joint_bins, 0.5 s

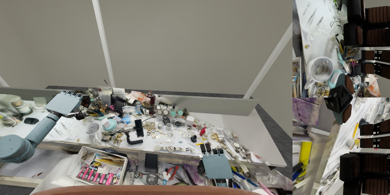R joints 117 -69 -36 47 -68 -112 -47, 385 -325 21, 52 -28 -81, -76 28 -58, 36, tips -73 -74 107, -77 -119 114, -56 -132 113, -14 -82 62, 5 -92 52. L joints -160 -38 8 117 43 -59 78, 508 330 251, 25 3 -97, 96 11 25, 35, tips -73 78 104, -74 121 111, -53 135 111, -12 83 62, 8 92 53. Torso joints 247. Base. Camera 57 0 698, 78 1 -63, 1 -100 -1

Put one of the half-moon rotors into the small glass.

120 119 126 102 137 128 142 66 128 128 128 128 128 128 128 128 128 128 128 128 128 128 128 128 128 128 128 128 128 128 63 128 128 128 128 128 128 128 128 128 128 128 128 128 128 128 128 128 128 128
